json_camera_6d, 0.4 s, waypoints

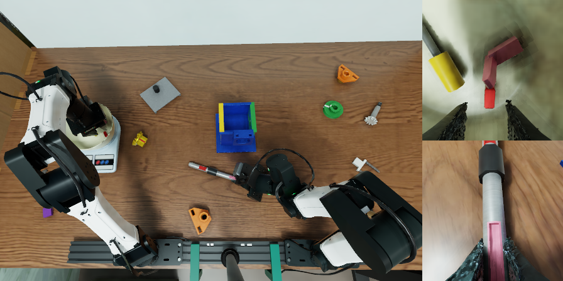R 83 126 787, -74 -3 67, 32 -89 32, 16. L -367 -37 793, 4 33 94, 84 -52 15, 24. Camera 799, -4 -34 -94
{"right": {"position": [0.083, 0.126, 0.787], "rotation": [-0.587, -0.451, -0.673, 0.320, -0.892, 0.318], "gripper": 0.016}, "left": {"position": [-0.367, -0.037, 0.793], "rotation": [-0.536, -0.789, 0.299, 0.843, -0.518, 0.146], "gripper": 0.024}}

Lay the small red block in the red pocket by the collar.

{"right": {"position": [0.083, 0.126, 0.787], "rotation": [-0.587, -0.451, -0.673, 0.320, -0.892, 0.318], "gripper": 0.000}, "left": {"position": [-0.361, -0.025, 0.811], "rotation": [-0.513, -0.795, 0.325, 0.857, -0.496, 0.140], "gripper": 0.024}}
